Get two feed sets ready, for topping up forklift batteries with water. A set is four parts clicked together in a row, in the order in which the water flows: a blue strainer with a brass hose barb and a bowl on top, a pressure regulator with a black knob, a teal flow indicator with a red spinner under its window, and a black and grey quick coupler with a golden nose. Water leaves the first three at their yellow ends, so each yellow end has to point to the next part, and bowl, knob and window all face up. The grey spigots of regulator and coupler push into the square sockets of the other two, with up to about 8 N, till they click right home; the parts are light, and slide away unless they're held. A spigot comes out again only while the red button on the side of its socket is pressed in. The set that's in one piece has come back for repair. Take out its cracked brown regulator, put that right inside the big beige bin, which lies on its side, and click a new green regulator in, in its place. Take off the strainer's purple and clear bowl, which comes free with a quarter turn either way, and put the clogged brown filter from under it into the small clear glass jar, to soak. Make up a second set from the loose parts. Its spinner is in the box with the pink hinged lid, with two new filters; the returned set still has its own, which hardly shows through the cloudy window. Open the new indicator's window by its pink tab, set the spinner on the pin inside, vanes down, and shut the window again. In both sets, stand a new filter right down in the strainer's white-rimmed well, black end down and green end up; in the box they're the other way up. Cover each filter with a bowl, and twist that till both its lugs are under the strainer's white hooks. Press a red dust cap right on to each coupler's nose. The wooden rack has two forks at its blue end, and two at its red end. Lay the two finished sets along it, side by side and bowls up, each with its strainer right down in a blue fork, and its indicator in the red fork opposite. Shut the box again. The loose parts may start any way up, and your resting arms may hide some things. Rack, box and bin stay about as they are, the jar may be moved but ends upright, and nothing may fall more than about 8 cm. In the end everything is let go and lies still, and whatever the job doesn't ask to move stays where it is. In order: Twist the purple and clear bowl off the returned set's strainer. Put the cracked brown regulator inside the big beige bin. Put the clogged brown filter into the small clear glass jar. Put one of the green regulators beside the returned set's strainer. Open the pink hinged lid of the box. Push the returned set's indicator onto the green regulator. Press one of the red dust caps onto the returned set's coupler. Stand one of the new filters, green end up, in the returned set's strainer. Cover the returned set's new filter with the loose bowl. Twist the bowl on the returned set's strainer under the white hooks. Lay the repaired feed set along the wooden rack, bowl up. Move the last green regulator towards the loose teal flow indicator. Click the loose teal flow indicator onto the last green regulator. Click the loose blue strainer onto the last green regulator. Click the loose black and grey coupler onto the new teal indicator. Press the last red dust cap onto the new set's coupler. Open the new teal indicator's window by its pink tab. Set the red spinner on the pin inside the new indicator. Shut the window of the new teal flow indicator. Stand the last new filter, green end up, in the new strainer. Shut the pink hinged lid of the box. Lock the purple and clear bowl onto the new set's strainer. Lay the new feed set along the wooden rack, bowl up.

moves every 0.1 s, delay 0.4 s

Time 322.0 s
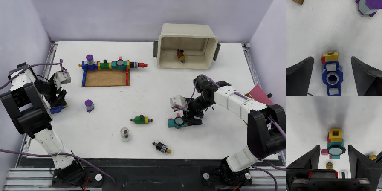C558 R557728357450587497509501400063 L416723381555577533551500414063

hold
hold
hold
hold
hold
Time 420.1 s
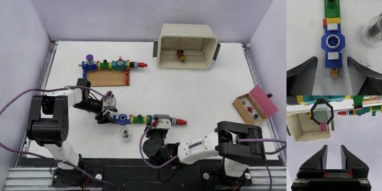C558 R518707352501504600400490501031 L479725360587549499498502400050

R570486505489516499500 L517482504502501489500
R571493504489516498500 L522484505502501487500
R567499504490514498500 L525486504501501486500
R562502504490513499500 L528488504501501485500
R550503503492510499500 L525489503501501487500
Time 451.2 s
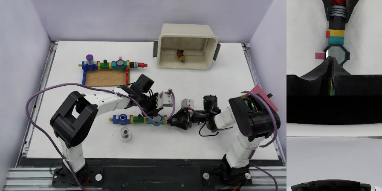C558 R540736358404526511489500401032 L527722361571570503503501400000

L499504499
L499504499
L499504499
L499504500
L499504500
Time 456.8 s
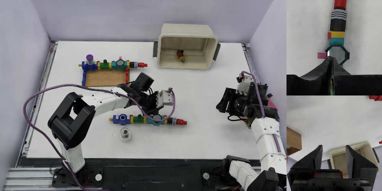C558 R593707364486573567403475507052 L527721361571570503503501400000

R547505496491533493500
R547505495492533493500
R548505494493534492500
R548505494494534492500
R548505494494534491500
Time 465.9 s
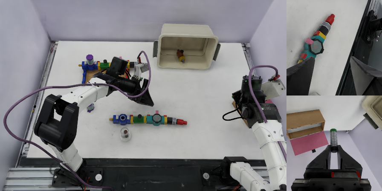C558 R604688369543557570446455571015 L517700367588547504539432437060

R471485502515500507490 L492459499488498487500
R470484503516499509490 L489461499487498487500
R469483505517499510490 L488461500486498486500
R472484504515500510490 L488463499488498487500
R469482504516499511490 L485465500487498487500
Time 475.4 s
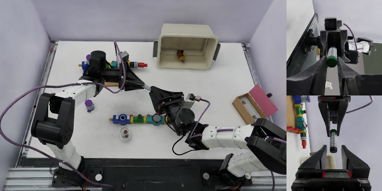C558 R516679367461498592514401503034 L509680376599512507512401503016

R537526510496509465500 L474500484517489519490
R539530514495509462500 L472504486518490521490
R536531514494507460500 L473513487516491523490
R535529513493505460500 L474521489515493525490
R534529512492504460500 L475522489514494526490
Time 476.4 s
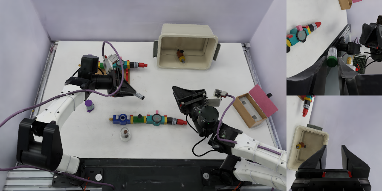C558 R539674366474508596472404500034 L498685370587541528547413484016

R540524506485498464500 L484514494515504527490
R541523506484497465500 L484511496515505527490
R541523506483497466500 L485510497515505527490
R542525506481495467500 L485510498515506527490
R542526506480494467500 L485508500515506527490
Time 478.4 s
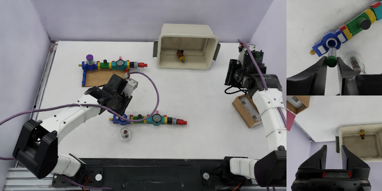C558 R599685384510569571401500514034 L486714361526587542586498450016

R539519499479487497500 L501497502
R540519499479487498500 L501497502
R541521499479486500500 L501497501
R539522498479485502500 L501498501
R538521497479485504500 L501497501
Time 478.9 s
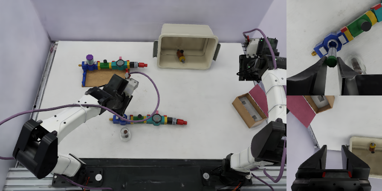C558 R614687388512580559401513503034 L486714362526586543586500449016

R528520494482488504500 L501497501
R521520491484489506500 L501498501
R515519489486490507500 L501498501
R515516491488492508500 L501498501
R515517492489493508500 L501498501
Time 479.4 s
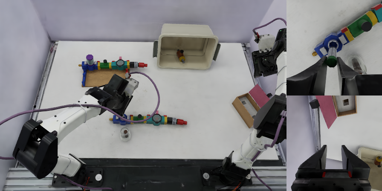C558 R634690394508589544402516486034 L486714362525586544586501449016

R511518490489495508500 L501498501
R507517489489495507500 L501498501
R504516489490496507500 L501498501
R504515490491497507500 L501498501
R504515490491498507500 L501498501
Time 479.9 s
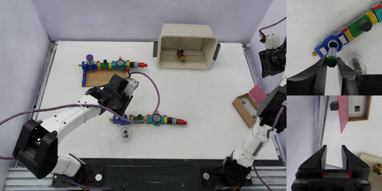C558 R641692395503592538404513477034 L486714362525586544586501449016

R505515490491498507500 L501498501
R503515489492498507500
R500515488492499507500
R497514487493500507500
R497512489493500506500
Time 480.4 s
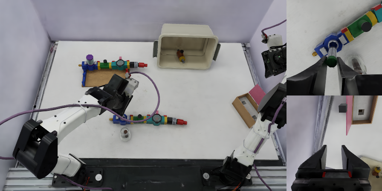C558 R645693396500594535405511472034 L487714362525586544586501449016

R497512490494501506500
R497512490494501506500
R497512491494501506500
R498509493496501504500
R498505496498500502500
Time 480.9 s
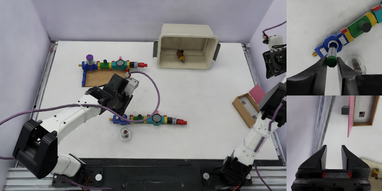C558 R646693395498594533405509470034 L487714362526586544586501449016

hold
hold
hold
R500497500
R500496501
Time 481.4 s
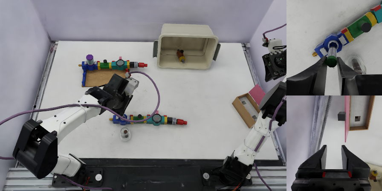C558 R646697393494596528405503470034 L487714362526586544586501449016

R500496501
R500496501
R500496501
R501494502
R502493502
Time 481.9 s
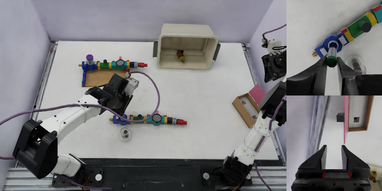C558 R645698393493596527405502470034 L487714362526586544586501449016

R501494502
R501496502
R501497502
R501499501
hold
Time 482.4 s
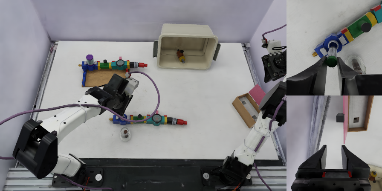C558 R645697392493596527405502470034 L487714362526586544586501449016

hold
L499503501
L499506502
L499508502
L498508502
L497509500
L496510498
L496510498
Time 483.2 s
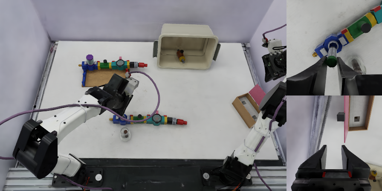C558 R645697393494596528405503470034 L487713363526585545586501449016

L496510497
L495510497
L496510497
L496509497
L498507497
L498505499
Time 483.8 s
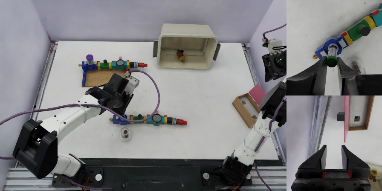C558 R645697393494596528405503470034 L488713364527585546586501449016

L499502499
hold
hold
hold
L500502500
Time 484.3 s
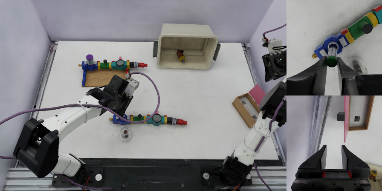C558 R645697393494596528405503470034 L487715363526586544586501448016

L500504500
L500506500
L500506500
L501506500
L501506501
L501507501
L501509501
L501507500
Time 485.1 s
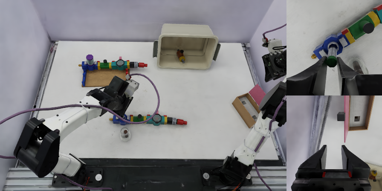C558 R645697393494596528405503470034 L487717362526586544586501448016

L500507500
L500507500
L500506500
L500507500
L500508500
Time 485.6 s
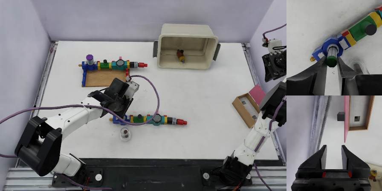C558 R645697393494596528405503470034 L487720363526586544586501448016

L500507500
L501505500
L500502500
L500502499
L500502499
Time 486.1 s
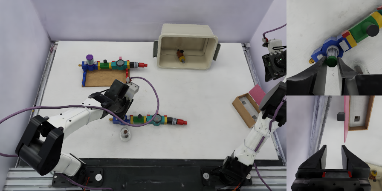C558 R645697393494596528405503470034 L487722363526586544586501448016

L500502499
L500502499
L500502499
L500502499
L500502499
L500502499
L500502499
L500500500
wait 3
R500500500500500500466 L500500500500500500540
R500500500500500500466 L500500500500500500540
R500500500500500500479 L500500500500500500540
L501496501501500499510
L501495501501500499506
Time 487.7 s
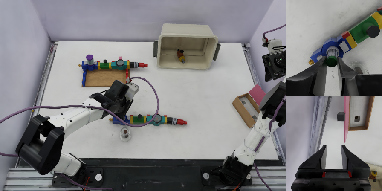C558 R646697393494596528405503470028 L487723363526586545586501448018

L501495501
L501495501
L501495501
L501495501
R500510500499500501500 L498481503501501501500
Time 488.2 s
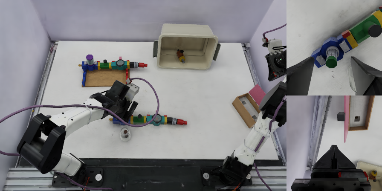C558 R646697393494596528405503470000 L487724363525586544586501448061

R501521500 L494466504
R500522499 L495465504501502502500
R499526499 L482469508498505507500
R501524502500500500500 L468480508493508514500
R501517502 L468491505492508515500
R501519502 L465498505489511516500
R500523501 L461504503487513517500
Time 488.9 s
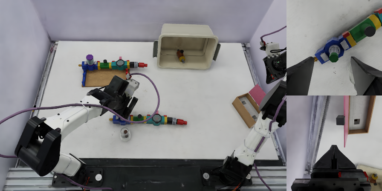C558 R645702392493596526405501470000 L487716364526585546585502448061

R499523499 L465503504488512515500
R492513497500500500500 L462503507488513513500
R485502496 L462504506486515513500
R483497494 L466504506487514511500
R476494492 L464507507485515510500
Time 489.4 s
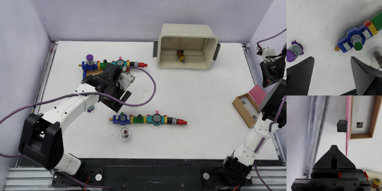C558 R645711392493596525405500470000 L475711369516591538580511441061

R472494492 L463510505483517509500
R474498491 L467509504485515507500
R472502489 L466514505483516506500
R470506489 L466518503481517505500
R473509489498502502500 L472516503483516504500
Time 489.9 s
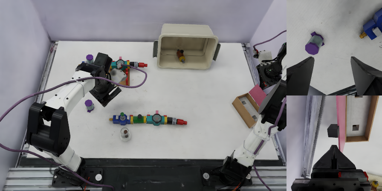C558 R641711390494596526405502470000 L462712374506596526570514430061

R472513489498502502500 L477525499485513502500
R472518490 L484531495487512501500
R473528489 L491525494490509500500
R474532491 L495520494492506499500
R484524496 L498513493493503499500
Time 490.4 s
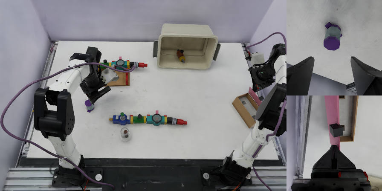C558 R632711387494596527405502469000 L448717379501599511559508419061

R491522499 L499509492494502499500
R495521502 L499509492494501499500
R495518500 L499509492494501499500
R495513499 L499509492494500499500
R496507499 L500506492495500499500
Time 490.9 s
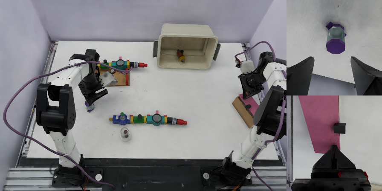C558 R624720383493597525405501470000 L446721379500600505552504414061

R495508498 L500503493497500499500
R494508496 L501501495
R494502495 L500500496
R494497495 L500499498
R495493495498500502500 L500498500
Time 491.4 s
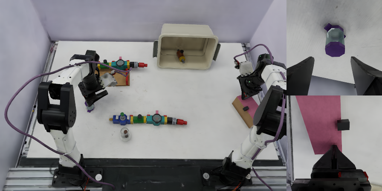C558 R624722384494596527404502470000 L445724379501600502551501414061

R495490495498500502500
R496487495
R496485497
R497483498
R497483498
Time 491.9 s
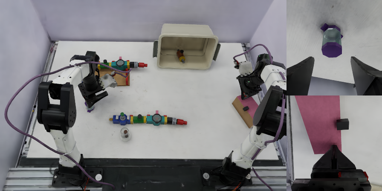C558 R624722384494596527404503471000 L445724378502600500551500414061

R496486497
R496490497
R496493496
R496494497
R497494498
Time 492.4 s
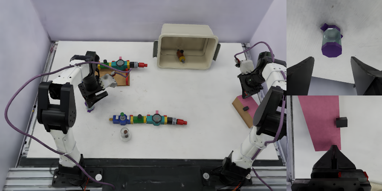C558 R624719384494596527404502471000 L445724378502600500551500414062

R497494498
R497494499
R497496499
R497498499
R498500500
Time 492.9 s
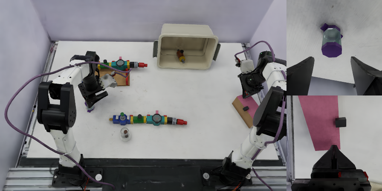C558 R623718383494596526404502471000 L445724378502600500551500414062

hold
hold
hold
hold
hold
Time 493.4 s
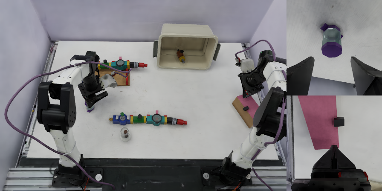C558 R623717383493596526404501471000 L445724378502600500551500414062

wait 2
L499508500
L499514499
L498519498
L499516501
L499514504
L500514506
L500516504
L500517503
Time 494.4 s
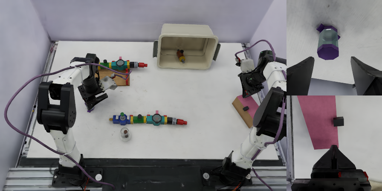C558 R623717383493596526404501471000 L445727376501600499551498414062

L500518502
L499519502
L499516501
L499514502
L500513501
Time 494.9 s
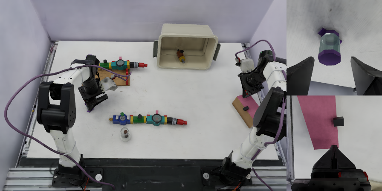C558 R623717383493596526404501471000 L445729377502600501551500414062

L500513500
L500513500
L500512499
L500511499
L500508499
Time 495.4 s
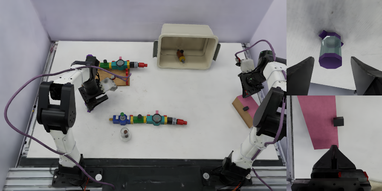C558 R623717383493596526404501471000 L445730377502600503551501414062

L500504500
hold
hold
hold
hold
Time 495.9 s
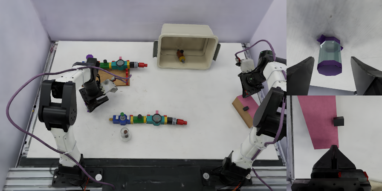C558 R623717383493596526404501471000 L445734377502600500551499414062

R500500499500500500540 L500499500500500500460
R500500500500500500540 L500499500500500500460
R500500500500500500537 L500499500500501500460
R500500499499500500506 L500499500500500500467
L500499500500500500467
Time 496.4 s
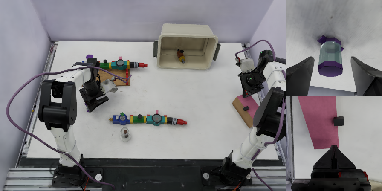C558 R623717383493596526404501471004 L445734377502600500551500414056

L500499500500500500467
hold
hold
R486497497502498498500 L500490499
R471494495505496497500 L500481499
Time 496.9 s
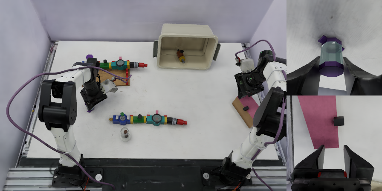C558 R623717383493596526404501471043 L445734377502600501551500414034

R459491492508494495500 L501472500
R467487493509496495500 L501471503
R471485496512497494500 L509464501503499500490
R472489497512499494500 L516458496503497500490
R465495494512498494500 L522451493503495499490
R471495497510499495500 L521455494504495499490
R472494499512499496500 L526458491504494499490
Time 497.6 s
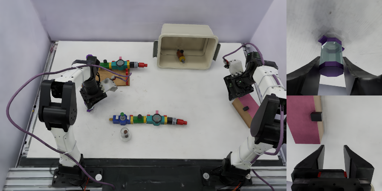C558 R610715380492595530407504463043 L445731377501600498551498414034

R473494500513500497500 L530462486502492499490
R466496496514499497500 L537461483502491499490
R471495498512500498500 L531465487503492499490
R472494500513501499500 L532467485503491499490
R472495501514501500500 L534470484503490499490
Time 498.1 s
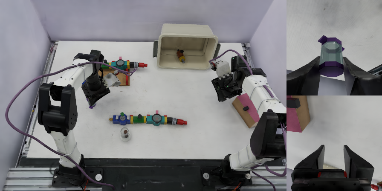C558 R596713378493592540410512457043 L451720375501600499554499416034

R466497498515500500500 L540470482503489499490
R471496500513500500500 L535474485503491499490
R472493503514501501500 L535477484503491499490
R472494504515502503500 L535480483503490498490
R465497500515501503500 L542481482503489498490
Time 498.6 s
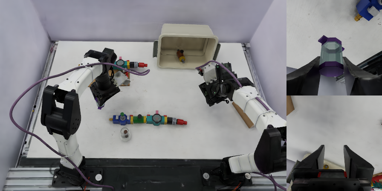C558 R581713374490587549414517453043 L463713370501600499559499419034

R471496500514501503500 L537482485504491498490
R471493503515502505500 L529491489504491498490
R470493504515502506500 L521502492502492498490
R463494502516500507500 L520510492502492499490
R470494504514501507500 L515510493501494499490
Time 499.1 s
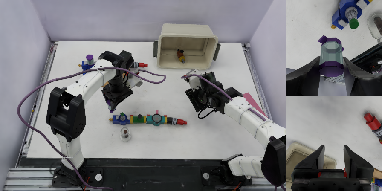C558 R566713371484580558417521448043 L478709365500600499564499423034

R470493505514502508500 L513508495502496499490
R469492505514502510500 L509503500502497498490
R461493502515500511500 L506501501502497499490
R469495503513501510500 L505500501
R469495505512501511500 L504500500
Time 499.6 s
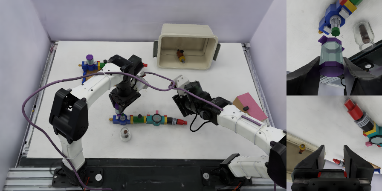C558 R552713368476572565419522445043 L484710361500600500568500427034

R467496506512501512500 L504500500
R459498503512499513500 L503500500
R467499503510500511500
R467497504510500513500
R465495504511501515500
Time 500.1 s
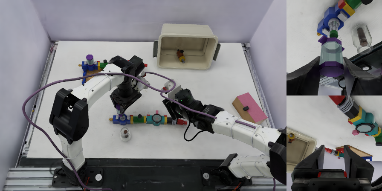C558 R538712366465562570420519443043 L485711361501600501570500429034

R458496502511499517500
R467496502509500514500
R467496503508499515500
R469494504508500517500
R467496502508499517500
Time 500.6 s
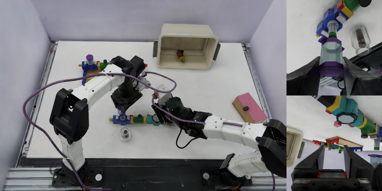C558 R523714363453552572423514438043 L486711361501600502571500429034

R470498500507499515500
R480494503506500513500
R485494504505501512500
R490497505505502510500
R492502503504501508500
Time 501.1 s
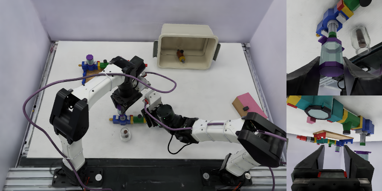C558 R509717361442542570425507434043 L486711361501600501571500429034

R494505501503501507500
R496503501503501507500
R495501501503501507500
R495501501503501506500
R495502501503501506500
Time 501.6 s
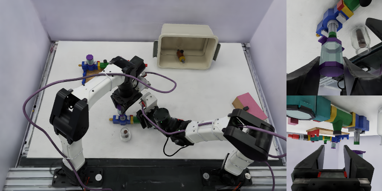C558 R503719361438535570426503433043 L486711361501600501571500429034

R498501501502501505500
R500499501502501505500
R501496501502501504500
R501496501502501504500
R502497501502501503500
